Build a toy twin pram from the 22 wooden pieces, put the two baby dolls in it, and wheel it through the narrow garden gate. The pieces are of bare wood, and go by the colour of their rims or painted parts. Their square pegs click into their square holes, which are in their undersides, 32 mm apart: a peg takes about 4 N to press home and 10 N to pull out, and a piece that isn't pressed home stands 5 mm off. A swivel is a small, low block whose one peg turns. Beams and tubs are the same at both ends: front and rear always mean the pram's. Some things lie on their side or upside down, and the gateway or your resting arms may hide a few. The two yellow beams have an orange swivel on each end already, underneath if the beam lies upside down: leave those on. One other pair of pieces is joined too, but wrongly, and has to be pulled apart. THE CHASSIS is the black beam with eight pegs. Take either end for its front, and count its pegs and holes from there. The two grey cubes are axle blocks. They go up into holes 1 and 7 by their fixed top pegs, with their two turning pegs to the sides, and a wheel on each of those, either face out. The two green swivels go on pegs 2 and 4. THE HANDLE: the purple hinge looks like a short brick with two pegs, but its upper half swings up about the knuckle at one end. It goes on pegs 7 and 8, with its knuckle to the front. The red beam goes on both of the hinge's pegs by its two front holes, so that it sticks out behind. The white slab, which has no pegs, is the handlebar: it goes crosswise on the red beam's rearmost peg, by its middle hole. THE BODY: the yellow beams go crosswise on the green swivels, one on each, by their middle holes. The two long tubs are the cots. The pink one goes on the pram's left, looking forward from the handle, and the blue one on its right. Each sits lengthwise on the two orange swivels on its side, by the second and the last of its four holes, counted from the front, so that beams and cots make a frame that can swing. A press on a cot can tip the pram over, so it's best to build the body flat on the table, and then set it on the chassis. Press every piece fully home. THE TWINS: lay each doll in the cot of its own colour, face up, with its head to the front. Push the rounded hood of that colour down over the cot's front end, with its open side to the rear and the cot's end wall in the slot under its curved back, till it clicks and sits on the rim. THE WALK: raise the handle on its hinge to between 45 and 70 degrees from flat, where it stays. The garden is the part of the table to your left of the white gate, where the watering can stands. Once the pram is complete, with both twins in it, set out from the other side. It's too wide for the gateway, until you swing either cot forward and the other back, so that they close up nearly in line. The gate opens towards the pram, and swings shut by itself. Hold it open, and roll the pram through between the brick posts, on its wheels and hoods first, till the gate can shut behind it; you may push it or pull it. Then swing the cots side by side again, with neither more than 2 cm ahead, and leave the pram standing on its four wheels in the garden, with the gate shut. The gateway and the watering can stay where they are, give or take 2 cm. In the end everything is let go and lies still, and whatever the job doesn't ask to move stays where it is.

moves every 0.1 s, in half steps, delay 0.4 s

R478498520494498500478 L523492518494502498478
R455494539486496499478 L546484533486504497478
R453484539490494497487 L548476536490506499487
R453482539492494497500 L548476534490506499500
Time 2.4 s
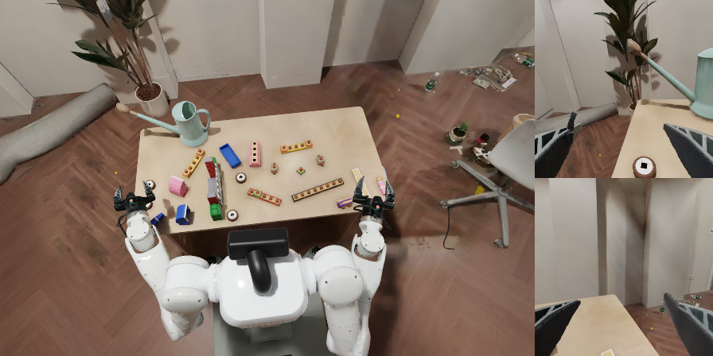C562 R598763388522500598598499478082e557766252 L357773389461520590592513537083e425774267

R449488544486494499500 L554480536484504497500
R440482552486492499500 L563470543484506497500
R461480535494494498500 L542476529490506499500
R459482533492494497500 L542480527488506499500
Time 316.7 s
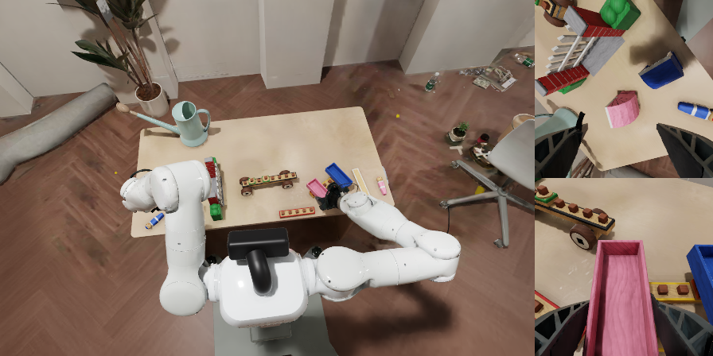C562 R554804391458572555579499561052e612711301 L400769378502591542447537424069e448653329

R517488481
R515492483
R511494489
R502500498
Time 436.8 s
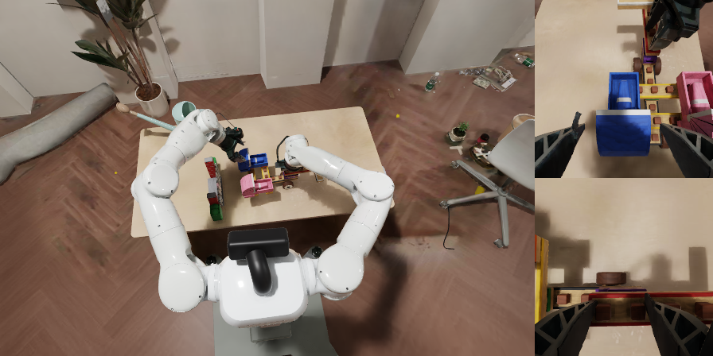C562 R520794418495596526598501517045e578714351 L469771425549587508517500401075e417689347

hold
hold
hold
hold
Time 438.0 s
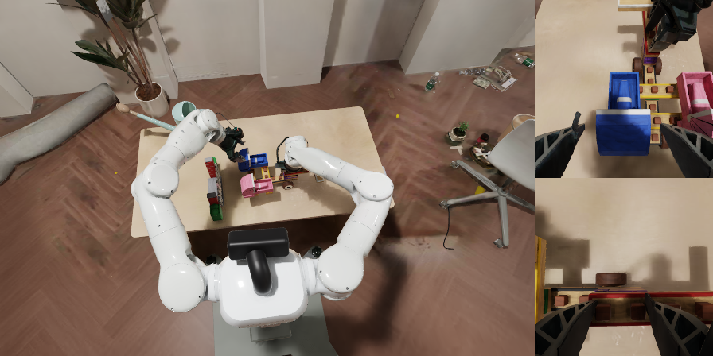C562 R519796418495596526599500517045e578714351 L469771425549587508517500401075e417689347

R502512494
R503514492
R505512492
R505514490
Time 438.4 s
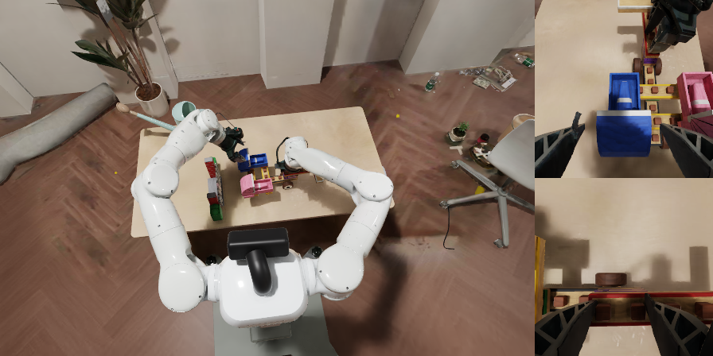C562 R519796417495596526598501517045e578715351 L469771425549587508517500401075e417689347

R505516490e498496502
R500500500500500500490
hold
hold
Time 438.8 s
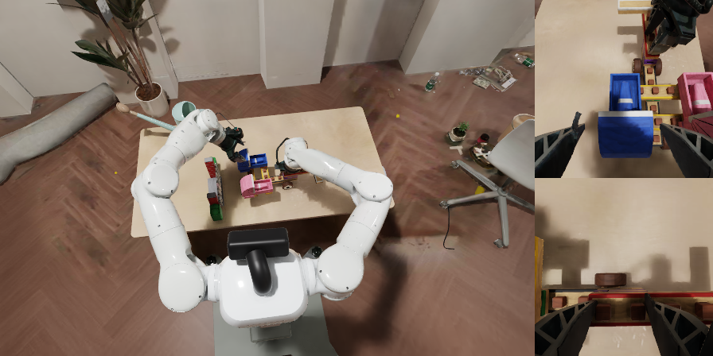C562 R519797417495596527598501517045e578715351 L469771425549587508517500401075e417689347

hold
hold
R500502498500500500516
R500502498500500500516
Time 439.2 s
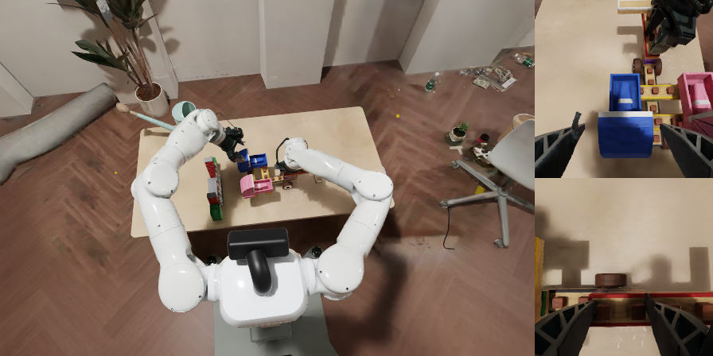C562 R519797417495596527598501518045e578714351 L469771425549587508517500401075e417689347

R500502498500500500514
hold
hold
hold
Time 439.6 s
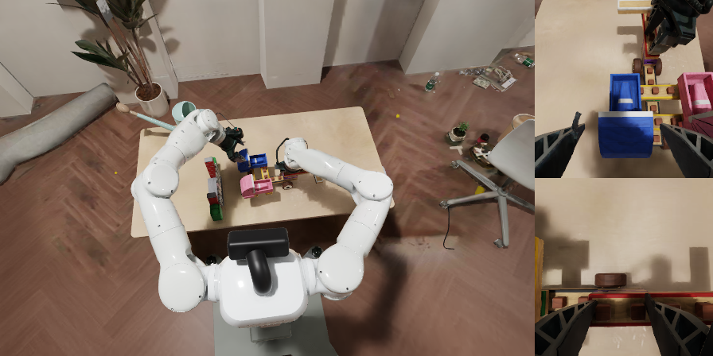C562 R519797417495596527598500517052e578714351 L469771425549587508517500401075e417689347

hold
hold
hold
hold
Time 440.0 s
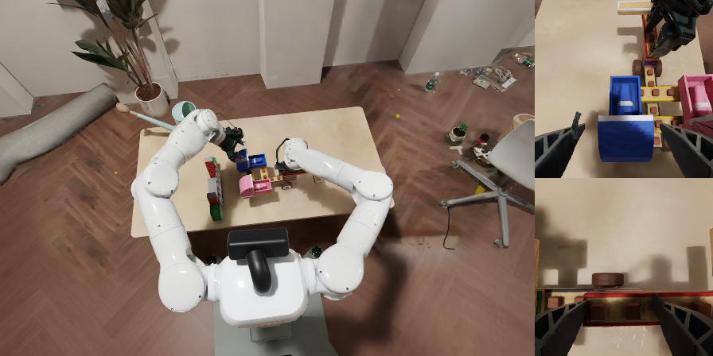C562 R519797417495596527598501517060e578714351 L469771425549587508517500401075e418689347

hold
L492508495499498510500
L484514493497498520500
L492524493497500514500
L500530498
L498532500
L500526498
L502520500
L502518500
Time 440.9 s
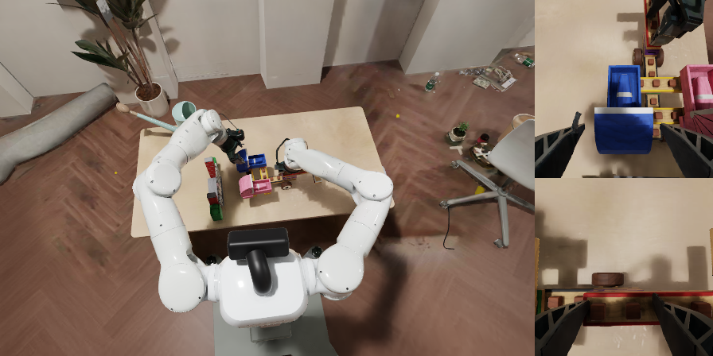C562 R519797417495596527598501517060e578714351 L467775424542590508518500402075e419689347

L502516500
L500514500
L500516500
L500514500
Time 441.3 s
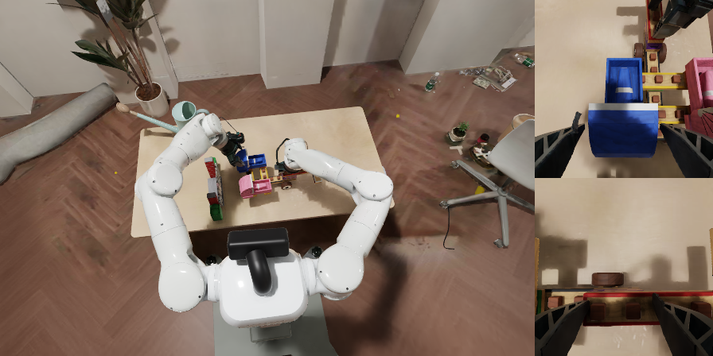C562 R519797417495596527598501517060e578714351 L467779424542590507518500402075e419691348

L502508500500500500460
L502504500500500500460
L502502500500502500460
L502502500500502500460
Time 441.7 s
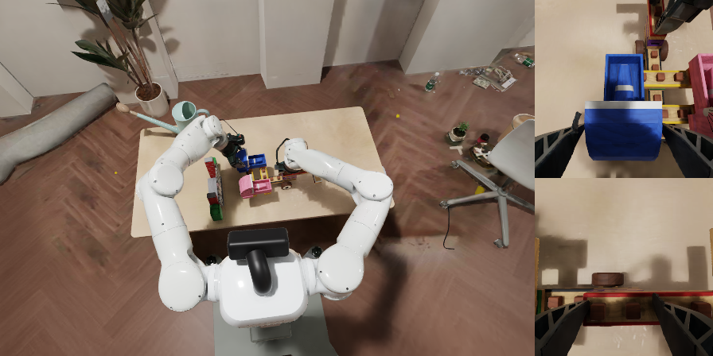C562 R519797417495596527598501517060e578714351 L467782424542590507518499402075e419692349

L502502500502500500460
L502502500502500500460
hold
hold
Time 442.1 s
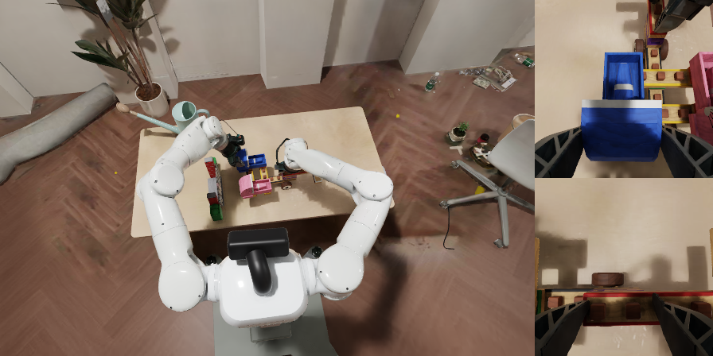C562 R519797417495596527598501517060e578714351 L467782424542590507518499402061e419693349

hold
hold
R500466502
R500434502504500500500
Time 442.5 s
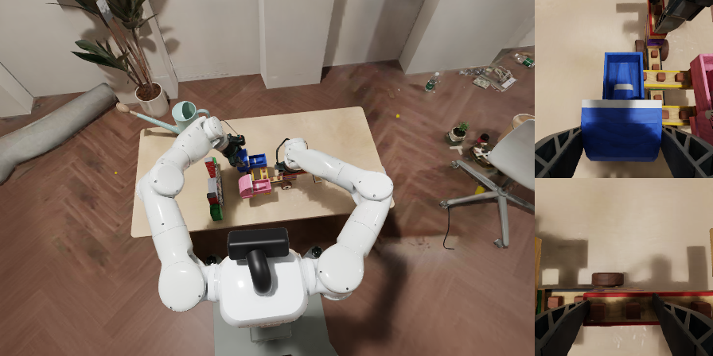C562 R519797417495596527598501517060e578713350 L467782424542590508518500402061e419693349

R524428500512500503500
R549448490516500503500
R557466486514502503500
R557476484512502503500
R565482483512500503500
R572488479514500503500
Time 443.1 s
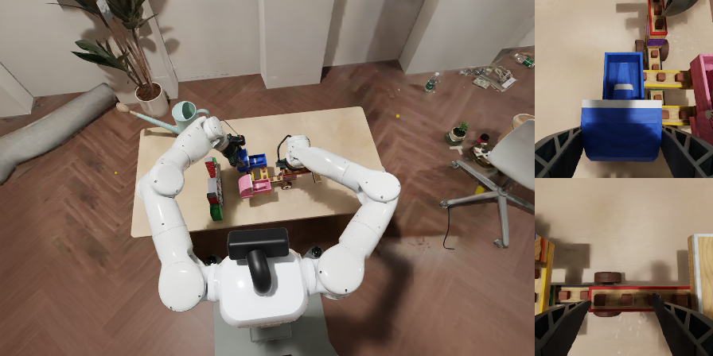C562 R524787415494595532598500518060e584710346 L467782424542590508518500402061e419693349

R570494479512502503491e555512432
R560500478510502503491
R549502482508502503494
R541500485506502500500
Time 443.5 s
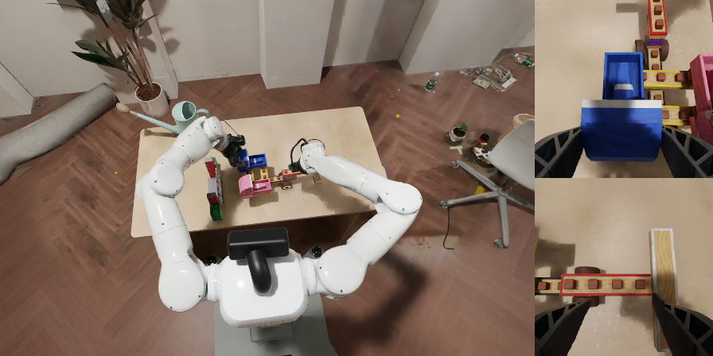C562 R536784412492591540598500519060e595709336 L467782424542590508518500402061e419693349

R527498494
R512508497504500502500
R504516500
R504520498502500500500
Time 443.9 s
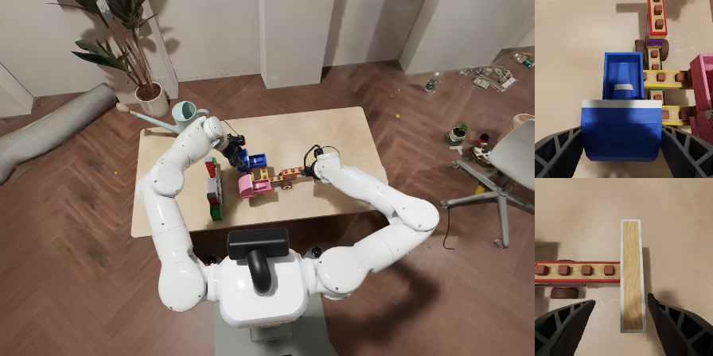C562 R546784408492589545598500518051e603711326 L467782424542590508518500402061e419693349

R502514500
R502514502504502500500
R502512502
R500514498
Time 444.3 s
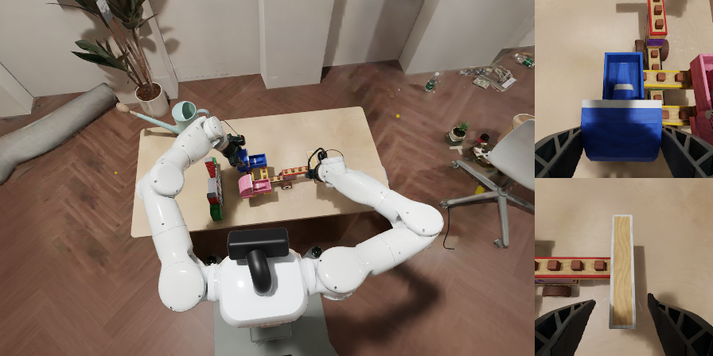C562 R548786408491588547598500518051e605711323 L467782424542590508518500402061e419693349

R500508500
hold
R500498504
R500498504
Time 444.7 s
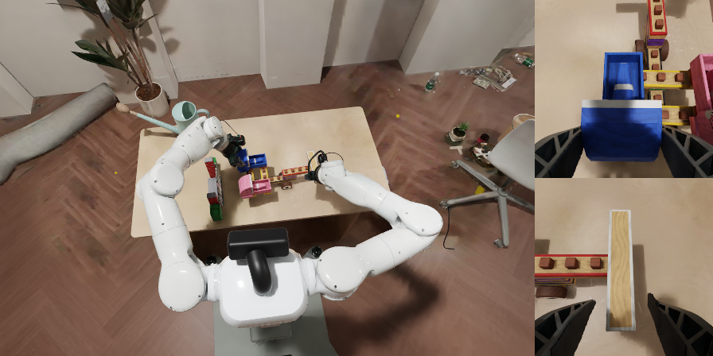C562 R548790408492587549598500518051e605712323 L467782424542590508518500402061e419693349

R500498504
R500498504
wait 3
R500508502
R500516502502498500500
R500522498
R500520496
R500514498
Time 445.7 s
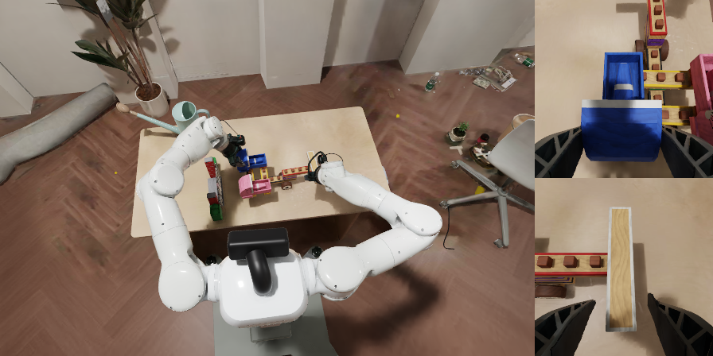C562 R548790408491587549598500517051e604712323 L467782424542590508518500402061e419693349

R500514498
R500516498
R500518496
R500512498500500498460
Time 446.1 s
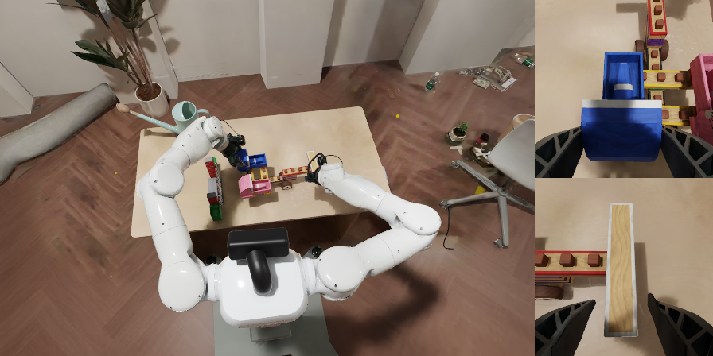C562 R548793408491586550598500518051e604713323 L467782424542590508518500402061e419693349

R500506498500500498460
R500502498498500500461
R500502498498500500469
R500502498498500500469
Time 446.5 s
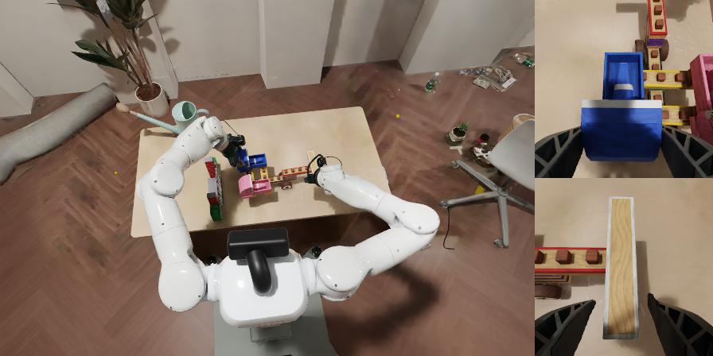C562 R548796408491586550598500518045e604714324 L467782424542590508518500402061e419693349

R500502498500500500469
hold
hold
hold
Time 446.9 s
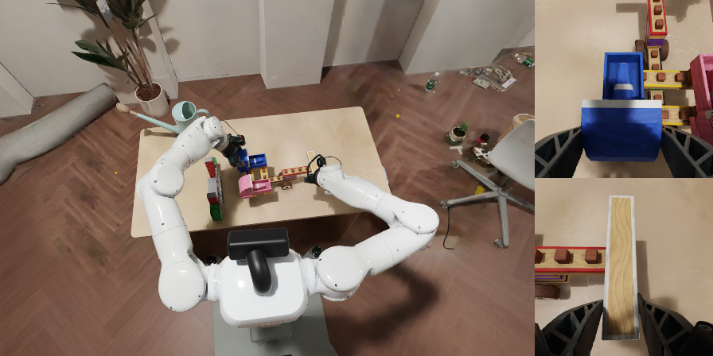C562 R548796408492586550598499518031e604714324 L467782424542590508518500402061e420693349

hold
R500500502 L498500506
R498500506 L495500512
R497502512500502500490 L495500518500502502490
R497502514 L495500520
R499502510 L495500516
R499500510500502500490 L495502514
R499500510 L495502516500502500490
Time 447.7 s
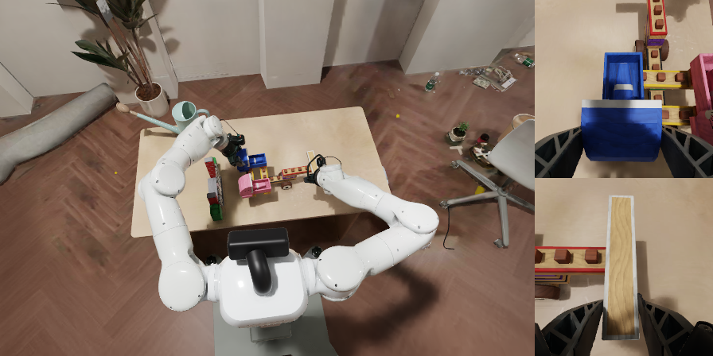C562 R547796409492586550598499518031e603714324 L467782425542590507517499402061e421694349

R500500502 L496500506
R502500494 L498500496
R502500494 L498500494
L498502498
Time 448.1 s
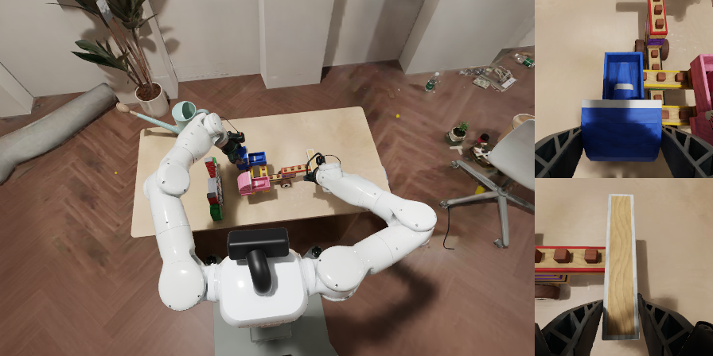C562 R547796411492586550599500517031e603714326 L466782428542591506517499401061e423695350

L496502498
L496502498
hold
hold
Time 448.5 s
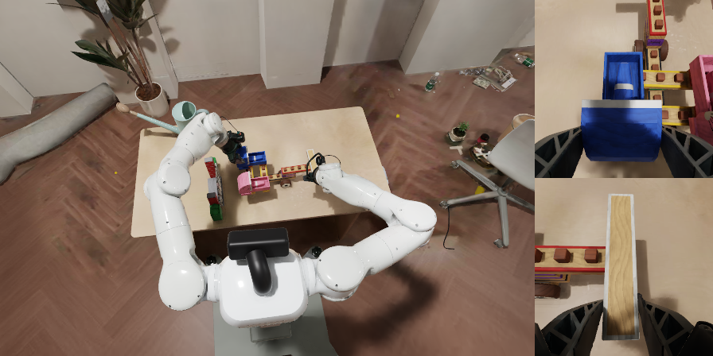C562 R547796410492586550599500517031e603714326 L467782428542590507516500401061e423696350

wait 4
R504492500501502492490 L502500500
R510482501501502486490 L506500500
R508472505503498480490 L510500501
R508466507506498476490 L512500501
R508462507506498470490 L516500501
R508458507506498468490 L518500501
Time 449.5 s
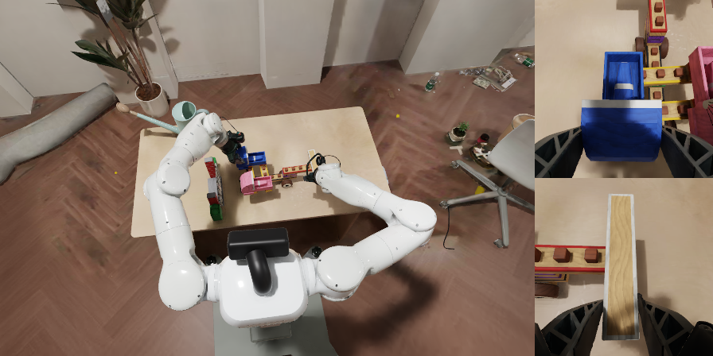C562 R549795410497587550599494515031e602714326 L466782428542591507516500401061e423696350

R504458506506498466490 L520500499
R502460504506498466490 L518500499
R498462506506498466490 L518500497
R498462506506498466490 L520500497
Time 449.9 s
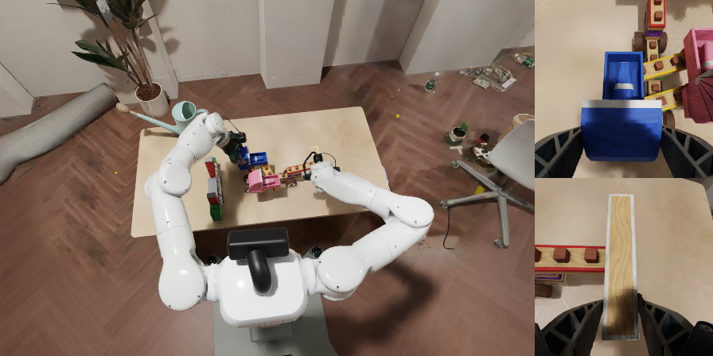C562 R552788410515584553595473515031e600713330 L469782427542591506516499401061e424695351

R496464506506498466490 L520500495
R494466504506498466490 L520500495
R492470503506498466490 L521500493
R494468506507498464490 L523500492
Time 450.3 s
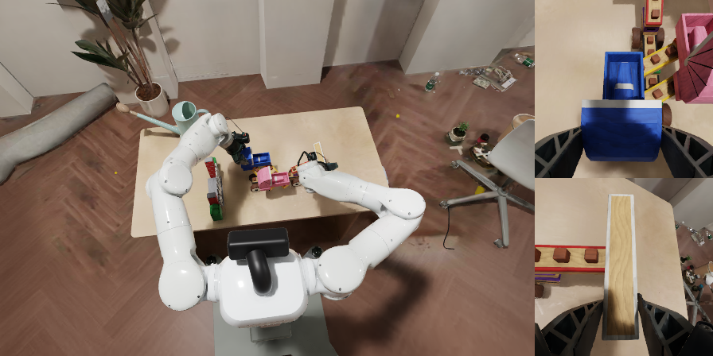C562 R554781411535575556585450514031e594710337 L472782426542591506516499401061e425695351

R495466508507496462490 L525500490
R493466510507496462490 L527500488
R489470509507498464490e375422535 L527500488
R489476509506498470490e386444524 L523500490
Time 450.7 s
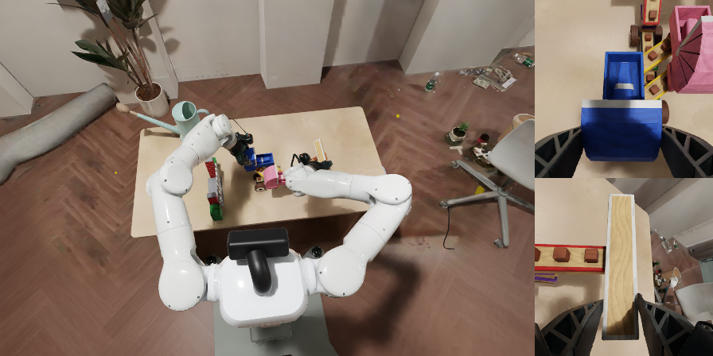C562 R553776410551563558572431512031e582701346 L476782425542591507517500401061e425694351

R489482509506496478490 L517500491
R491486507505496482490 L517500493e494502500
R492488503505498482490e427482507 L519500491
R492490505505500488490e432478501 L515500493
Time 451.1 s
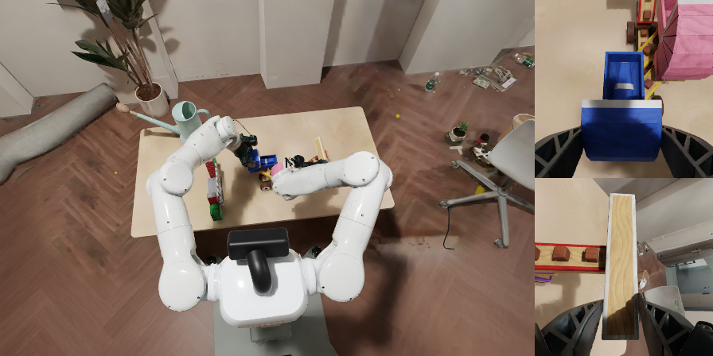C562 R553772410564548560554416510031e562686354 L480782423542591507517500401061e426693351

R491490507503498488490 L512500495
R492490505503498488490 L512500495
R494494504503500492490e462496499 L510500497
R496496504e472492498 L508500497
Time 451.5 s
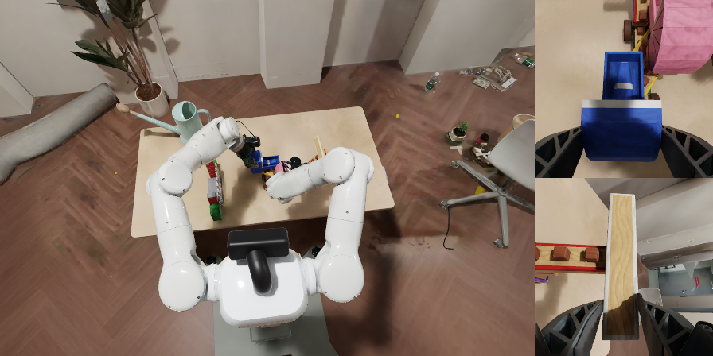C562 R552770410569539561544411508031e550682356 L482782422542591507516500401061e425693351

R496494506 L504500498
R496496504 L504500498
R498496504 L504500498
R498496504 L504500498
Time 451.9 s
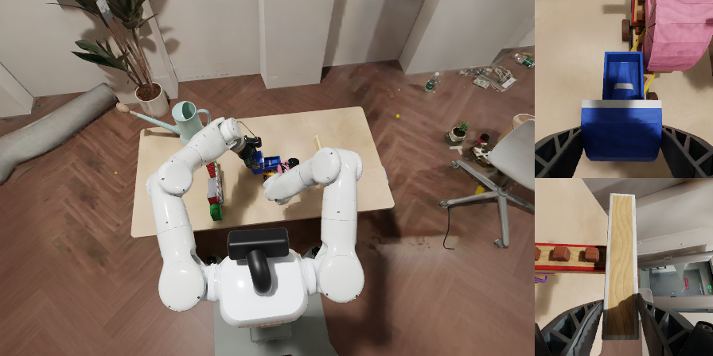C562 R552770410570536561539408508031e543681356 L483782422542591507516500401061e425693351

R498496504 L504500498
hold
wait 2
R500500500500500500516 L502500498500498500516
R500500500500500500516 L502500498500498500516
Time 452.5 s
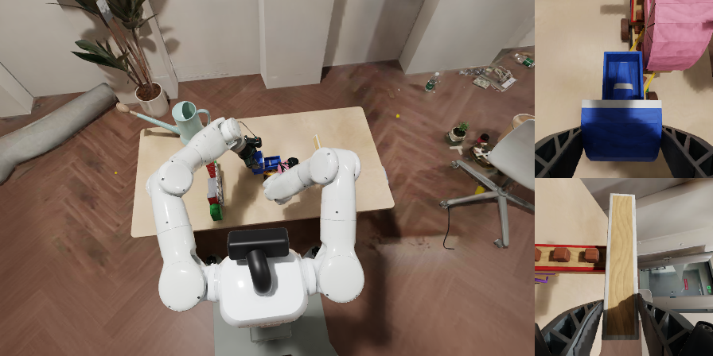C562 R551769411570535562539408508031e542681356 L483782422542591507517500401061e426693351

R500500500500500500514 L500500500500500500514
L498496506
L498498504
hold
hold
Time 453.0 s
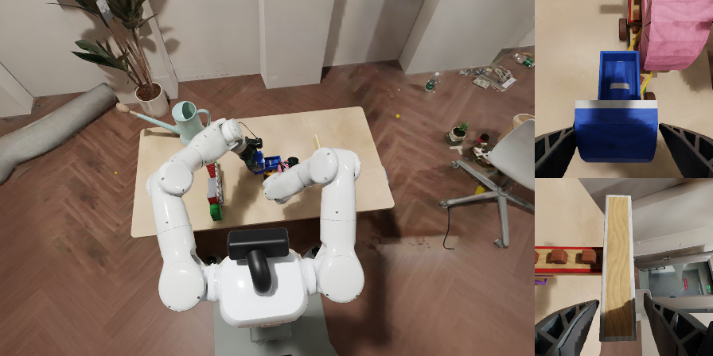C562 R551769411570535562539408507046e542680356 L484782421542591506517499401075e426693351

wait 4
R481492485498498500500 L500470502
R464484467496498498500 L500440500
R462482471e453468485 L502438502
R471484482488492495500e455462479 L485448491502500502500
R477484488477486490500 L465452479499500508500
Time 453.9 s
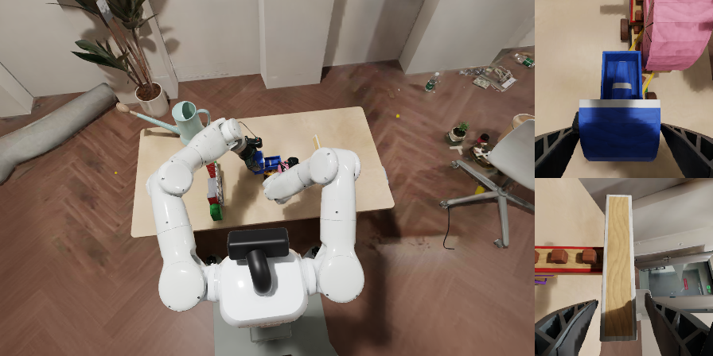C562 R551769410571535562539408508046e540679355 L483781421541591506517499401075e425691350

R483486491478488492500 L461456481499500508500
R480492493482490495500e466466475 L456478475499500508500e460480477
R478496494480490495500e454466473 L440498466499500508500e448488474
R476488500481486491500 L439502461500500506500
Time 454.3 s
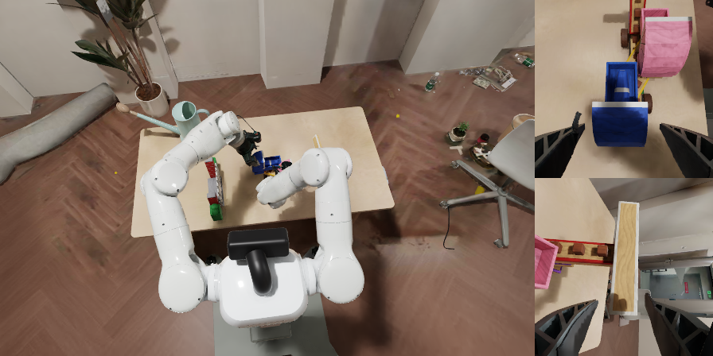C562 R544766404569539561535408519046e534674352 L480769420539592507517500402075e422685347

R486490501488492495500 L462500477
R484496499488492495500e477484484 L458502475500500506500
R480500499482490495500e475484484 L446504470501500508500
R476496500482486493500 L432504465499500510500
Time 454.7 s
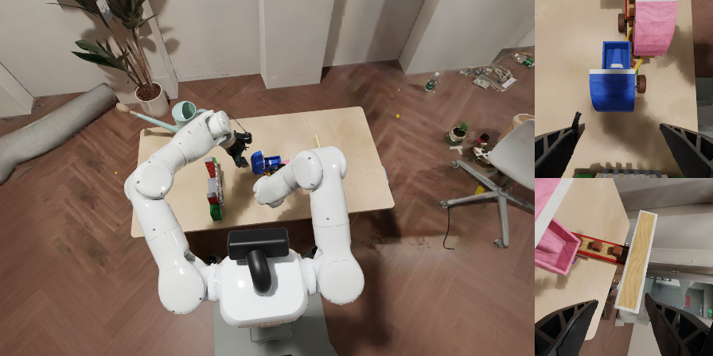C562 R540766403566545560529411536046e529669348 L469766414534594508518502402075e414680342

R484494503490492495500 L458504475500500506500
R482498501488492495473 L458502475500500506500e466502477
R478500500482488495473 L444504468499500508500e458504469
R474500502480486495483 L438502463499500508500
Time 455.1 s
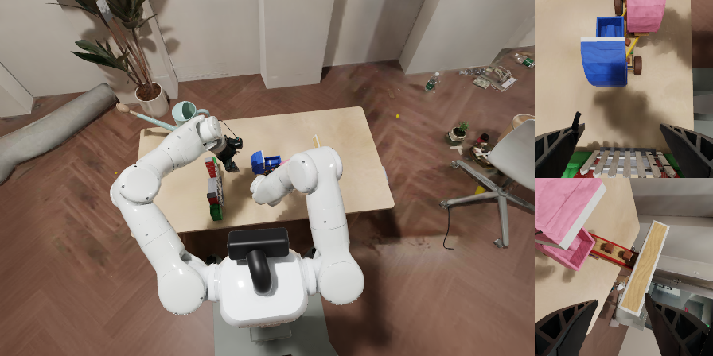C562 R538766402564549559524414546046e526667346 L461767410530595508518503402075e408678338

R486498503490492497500 L462502475
R484498503490492499500 L460502475500500506500
R480500503484488497500 L444502468499500508500
R476502502480486495500e495490492 L433504463499498508500
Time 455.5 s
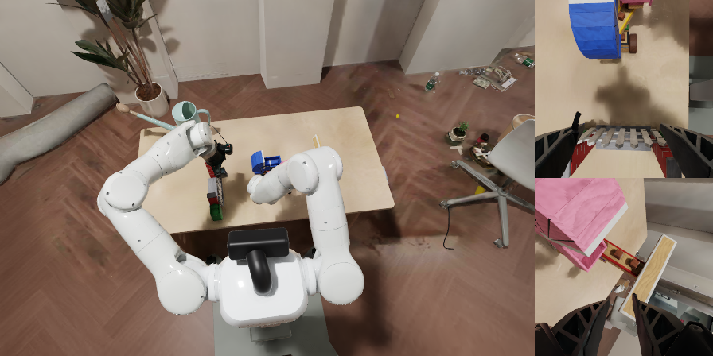C562 R534767402562553558515420557021e526666346 L450767404525597508517504402075e401677332

R484500503488492497500e481488487 L458504475
R486494505490490495500 L460504475498500506500e474510474
R480498505486486495500 L446502468499500508500e468510466
R476502502482484497500e500494494 L438502463500500506500
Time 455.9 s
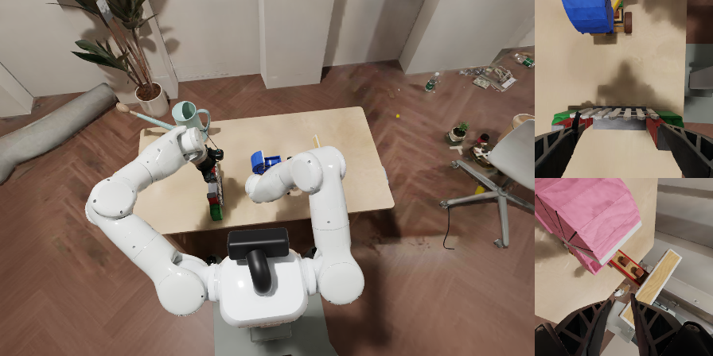C562 R530767402559558557508426567019e528665346 L440767399520598509517505402075e396676326

R484502501488490499500e483488487 L460502475
R486494505492490495500 L460504475500500506500
R480496505486486495500 L446502470499500508500
R476502502482484497500 L435504461499498508500
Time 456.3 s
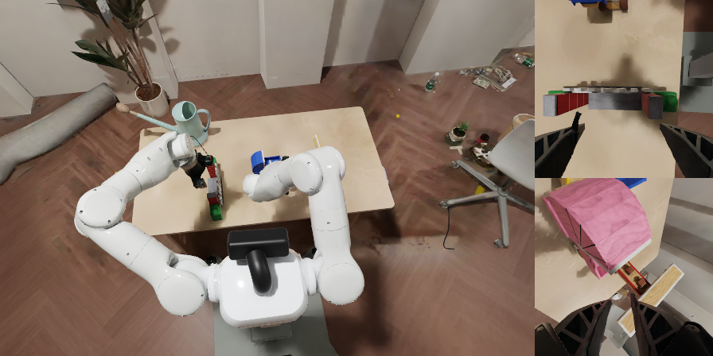C562 R526768402556562555499434575019e527664345 L429768393515599509517506402075e390677320

R486496505490490497500e470486478 L458504475e476514468
R486496505490490495500e473488482 L460504473500500506500e478518468
R479496507488484493500 L448502470499500508500
R476498504484482495500 L438502463499498508500
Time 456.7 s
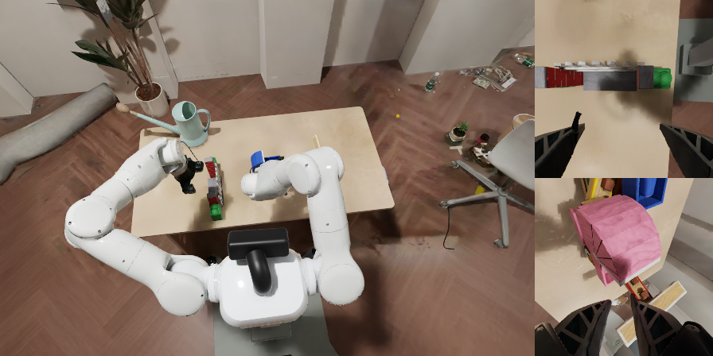C562 R522769401551567553489444582019e525662343 L417768387509599509517507402075e385678312

R484500501490490499500e475490480 L464502477
R480500503488486499500e462486469 L467504480500500504500
R471496506482474493500 L454504475500502506500
R466496506478470492500 L467504480
